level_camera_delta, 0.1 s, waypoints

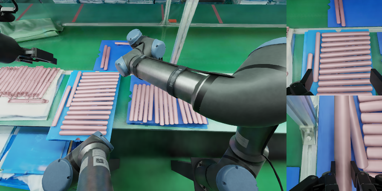R 82 631 493, 42 91 -1, 0 0 -100, 25. L -372 323 313, 3 88 48, 100 0 -5, 88. Camera 733, -1 89 46, 100 1 0

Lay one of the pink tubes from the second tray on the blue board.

R440480460500466500475 L500500500500500500496
